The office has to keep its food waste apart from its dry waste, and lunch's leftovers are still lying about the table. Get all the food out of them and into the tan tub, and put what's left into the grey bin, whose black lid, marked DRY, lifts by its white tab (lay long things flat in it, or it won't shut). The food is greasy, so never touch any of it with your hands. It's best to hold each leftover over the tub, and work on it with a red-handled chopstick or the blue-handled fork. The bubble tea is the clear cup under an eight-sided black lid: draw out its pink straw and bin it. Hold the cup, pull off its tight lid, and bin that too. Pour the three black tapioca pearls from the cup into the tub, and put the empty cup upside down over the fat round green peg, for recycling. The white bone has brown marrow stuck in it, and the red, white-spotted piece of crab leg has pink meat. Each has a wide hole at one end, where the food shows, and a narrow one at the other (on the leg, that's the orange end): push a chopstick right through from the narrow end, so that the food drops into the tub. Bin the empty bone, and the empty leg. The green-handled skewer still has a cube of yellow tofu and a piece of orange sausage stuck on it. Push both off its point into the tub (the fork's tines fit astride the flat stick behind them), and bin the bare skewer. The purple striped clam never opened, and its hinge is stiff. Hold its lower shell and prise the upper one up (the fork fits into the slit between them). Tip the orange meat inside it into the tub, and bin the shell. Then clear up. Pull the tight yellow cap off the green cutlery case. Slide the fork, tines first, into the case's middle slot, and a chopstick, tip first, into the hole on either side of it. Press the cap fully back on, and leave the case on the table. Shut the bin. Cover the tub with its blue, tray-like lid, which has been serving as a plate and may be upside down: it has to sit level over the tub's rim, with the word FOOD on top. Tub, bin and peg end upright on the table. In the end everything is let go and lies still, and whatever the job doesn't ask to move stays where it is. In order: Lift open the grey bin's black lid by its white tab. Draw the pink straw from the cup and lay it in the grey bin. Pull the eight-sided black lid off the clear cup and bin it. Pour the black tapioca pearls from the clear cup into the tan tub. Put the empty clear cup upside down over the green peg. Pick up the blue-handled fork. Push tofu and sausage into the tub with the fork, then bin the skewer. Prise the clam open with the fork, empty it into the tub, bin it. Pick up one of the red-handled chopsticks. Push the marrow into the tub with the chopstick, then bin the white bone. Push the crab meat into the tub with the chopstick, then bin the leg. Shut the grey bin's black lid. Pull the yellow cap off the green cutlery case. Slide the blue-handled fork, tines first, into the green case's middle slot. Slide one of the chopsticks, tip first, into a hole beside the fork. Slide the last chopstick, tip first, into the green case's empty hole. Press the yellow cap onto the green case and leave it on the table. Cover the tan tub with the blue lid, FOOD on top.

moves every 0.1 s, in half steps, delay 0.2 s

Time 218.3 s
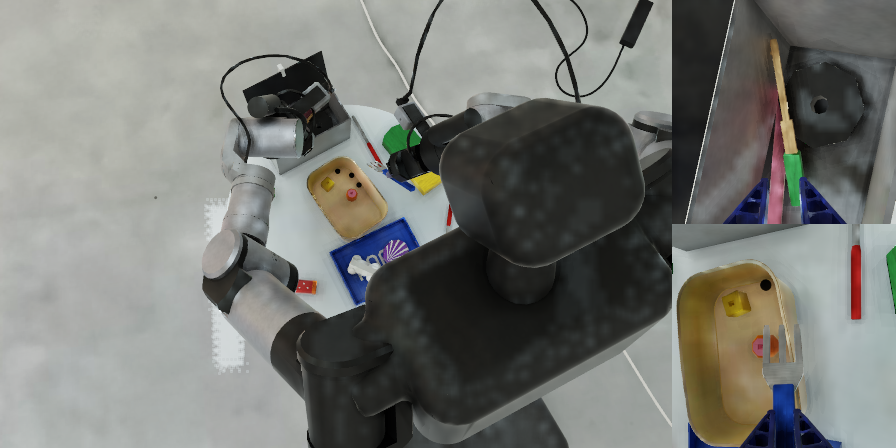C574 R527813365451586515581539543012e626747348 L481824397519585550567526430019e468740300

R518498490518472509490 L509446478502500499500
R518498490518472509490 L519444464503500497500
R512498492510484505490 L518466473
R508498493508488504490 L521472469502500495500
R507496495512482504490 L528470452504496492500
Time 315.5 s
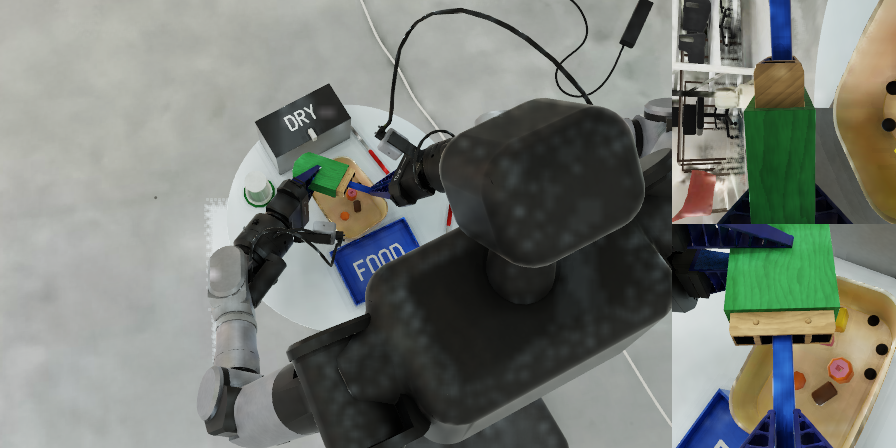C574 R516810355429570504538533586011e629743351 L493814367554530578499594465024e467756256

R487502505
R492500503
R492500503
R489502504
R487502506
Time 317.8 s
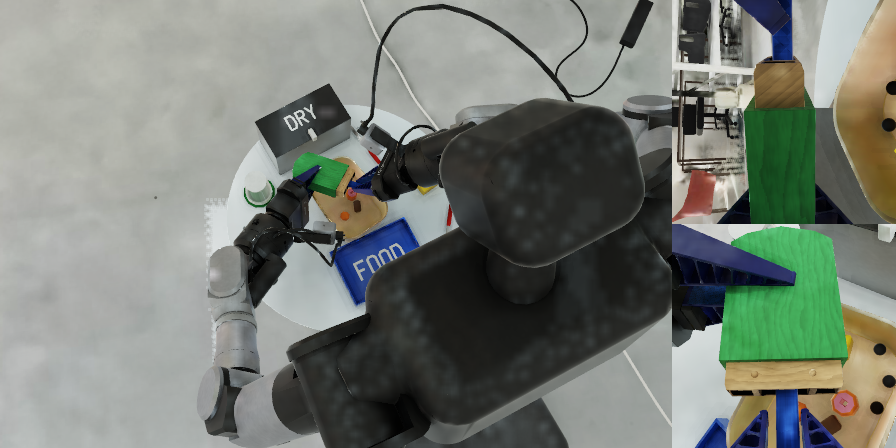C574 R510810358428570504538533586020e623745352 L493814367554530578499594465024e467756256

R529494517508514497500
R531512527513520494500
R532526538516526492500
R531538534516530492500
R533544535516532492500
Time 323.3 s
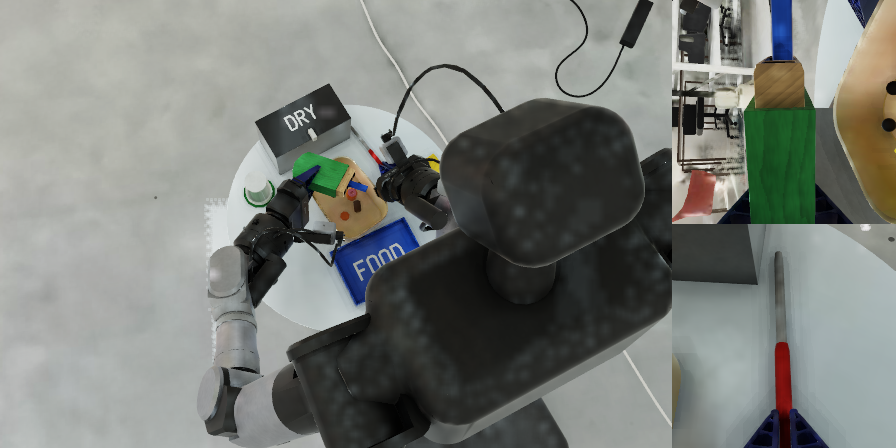C574 R525842381457567561581500558008e612762324 L493814367555530578499594465024e467756256

R518454496497494503492
R532452489491488505492
R548450481487480505492
R549444470484474508492
R540444456482470508492
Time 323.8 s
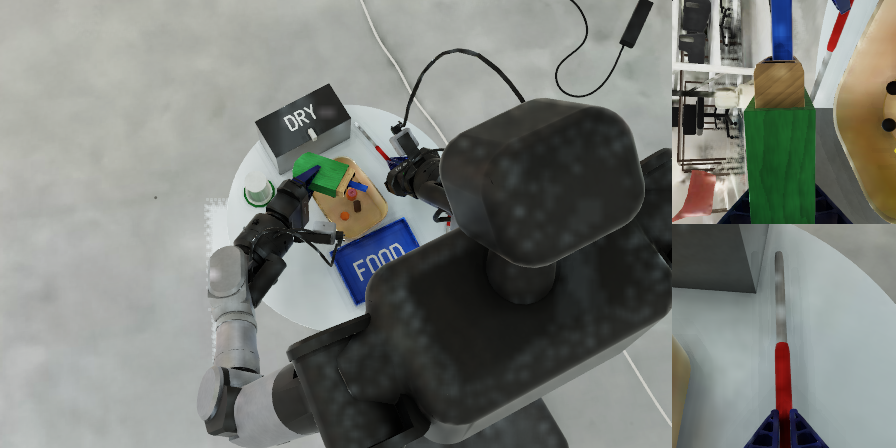C574 R532830379449570550574507566008e625754331 L493814367555530578499594465024e467756256

R525444445482470508492
R511442433482468508492
R506442426484468508492
R512444424485470505492
R520446423485470505492
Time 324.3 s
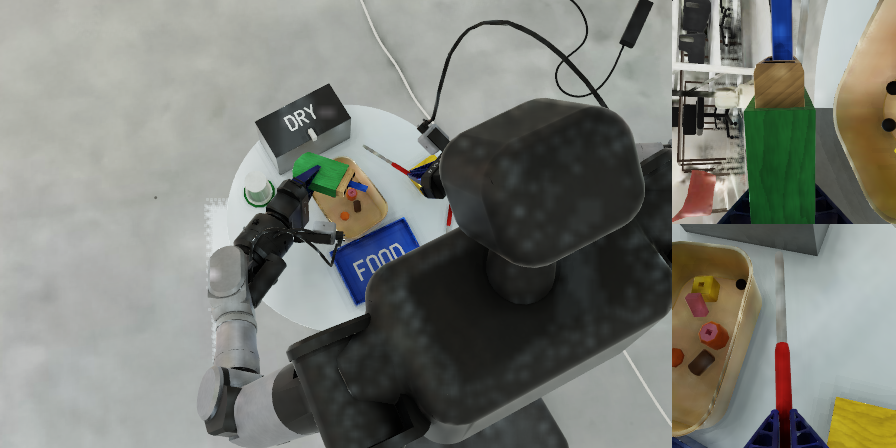C574 R538818364435572524555523580008e641739343 L493814367555530578499594466024e467756256

R514456444487476505492
R509470465491484503492
R498484488496492501492e503488508
R492496501
R487500506
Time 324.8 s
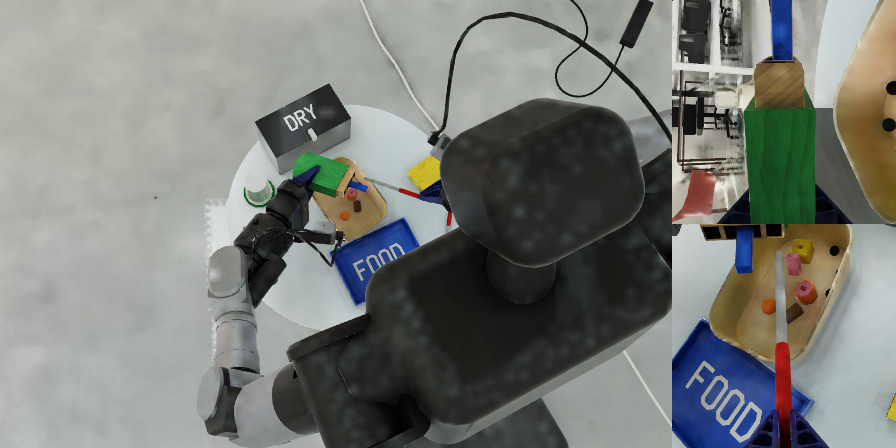C574 R540809352430572504539533586008e646726350 L493814367555530578499594466024e467756256

R492504507
R495502504
hold
hold
hold
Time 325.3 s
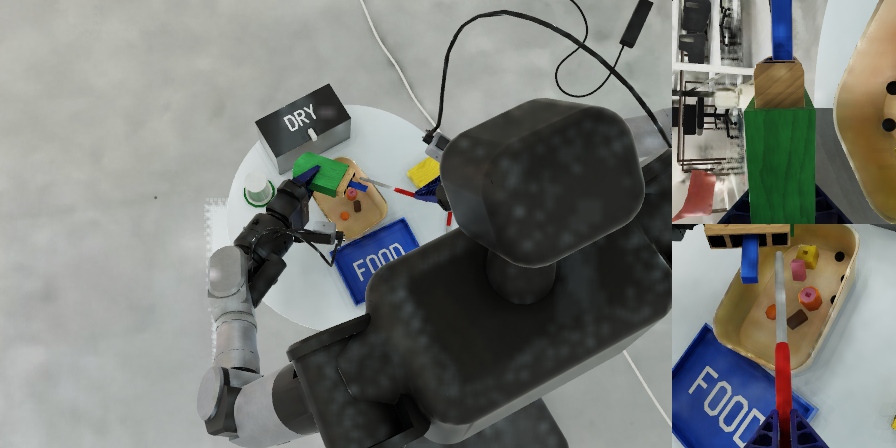C574 R538809352430572504539533586008e645728351 L493814367555530578499594466024e467756256

R495502504
R490502508
R490500508
R489502506
R489502506
R487502506
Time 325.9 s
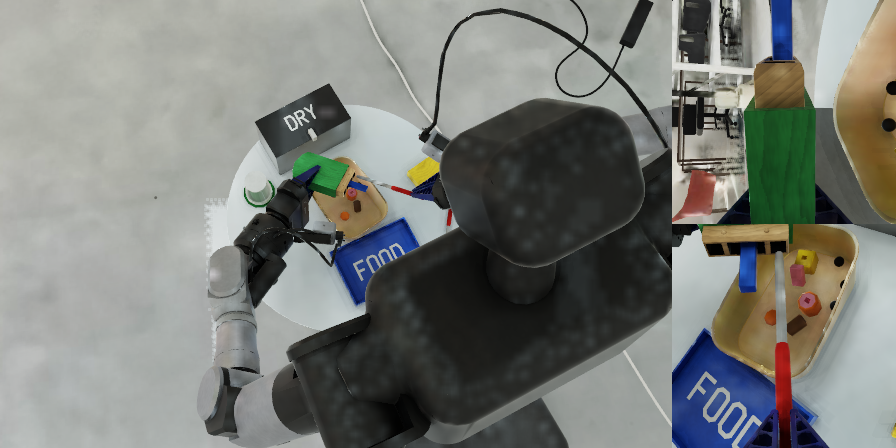C574 R536809354430572504539533586008e644729352 L493814367555530578499594466024e467756256

R487502506
R487502506
R487502506
R487502506
R489502506
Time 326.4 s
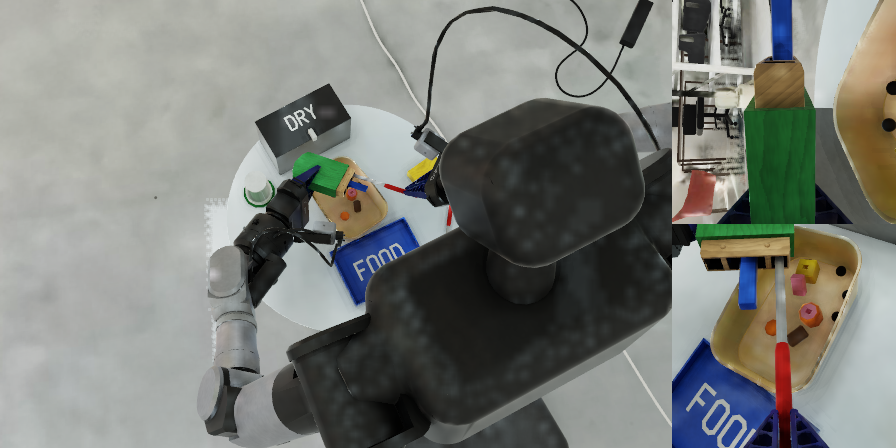C574 R533809355430572504539533586008e641730353 L493814367555530578499594466024e467756256

R489504506
R487504506
R487502506
R487502506
R487502505
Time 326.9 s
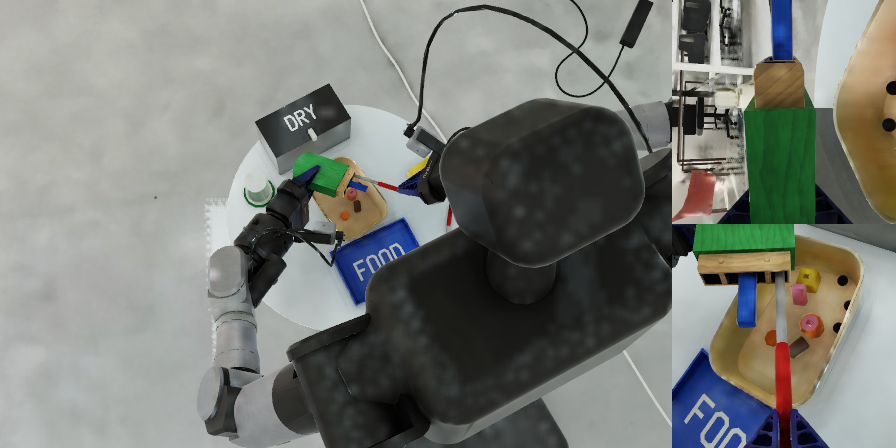C574 R530810356430572504539533586008e638732354 L493814367555530578499594466024e467756256

R487502506
R489502506
R489502506
R489502506
R487502506
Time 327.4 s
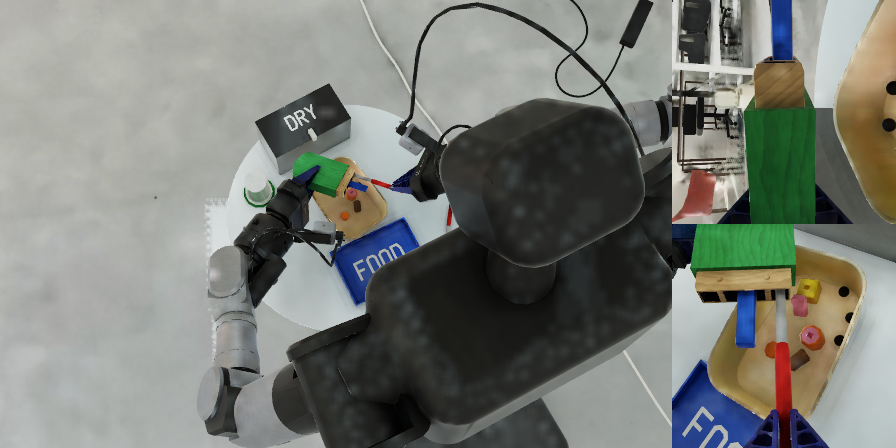C574 R527810357430572504539533586008e635733355 L493814367555530578499594466024e467756256

R487504506
R487502505
R489502506
R489502506
R489502506
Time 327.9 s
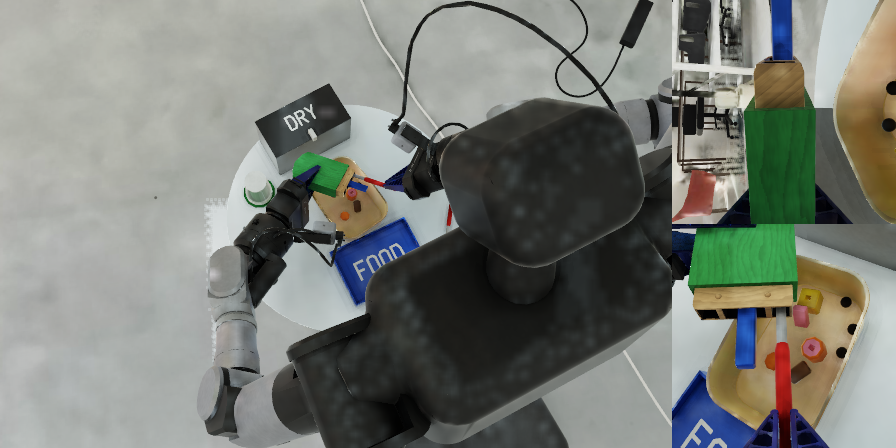C574 R523811359430572504539533586008e632735356 L493814367555530578499594466024e467756256

R489502506
R487502506
R487504506
R487502506
R489502506
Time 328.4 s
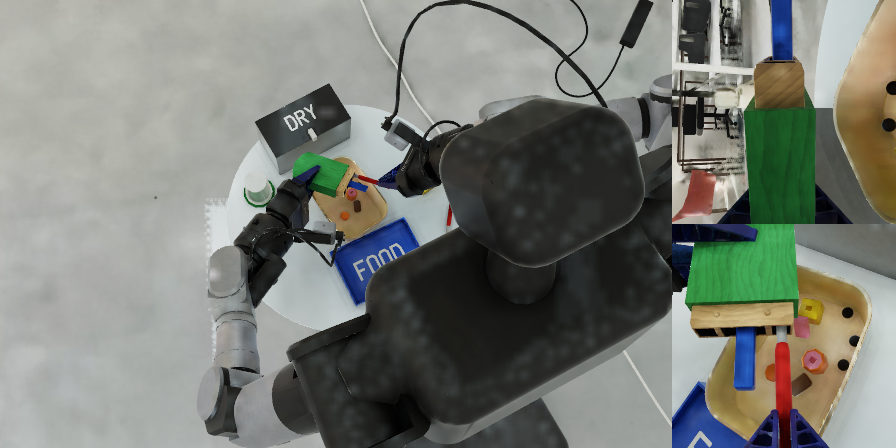C574 R520811360430572504539533586008e630736357 L493814367555530578499594466024e467756256

R487502506
R487504506
R489502506
R489502506
R489502504
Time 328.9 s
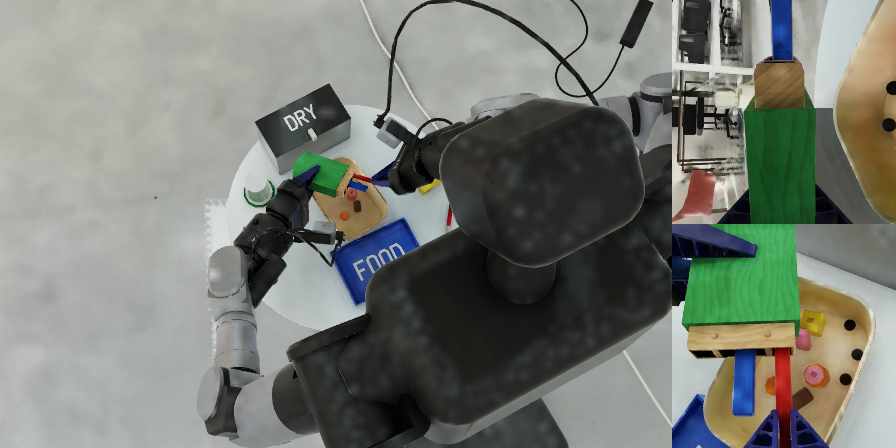C574 R517812361430572504539533586008e626737358 L493814367555530578499594466024e467756256

R487502506
R487502506
R487502506
R489502506
R489502506
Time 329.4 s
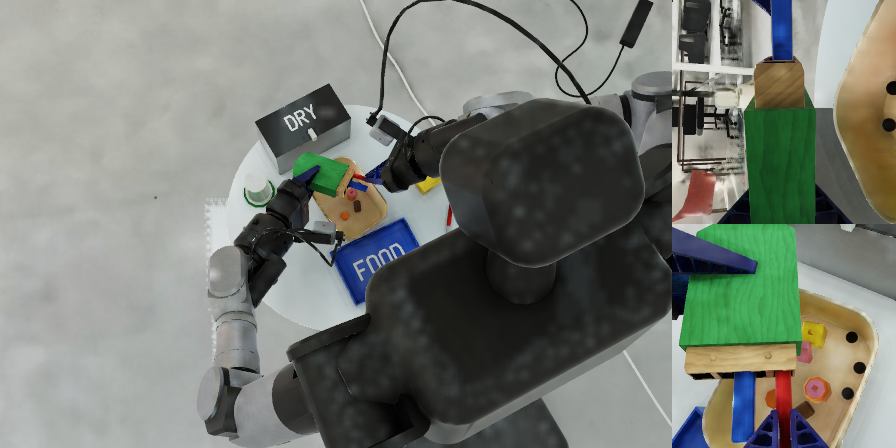C574 R514812363430572504539533586008e624738359 L493814367555530578499594466024e467756256

R489502506
R492502503
hold
hold
hold
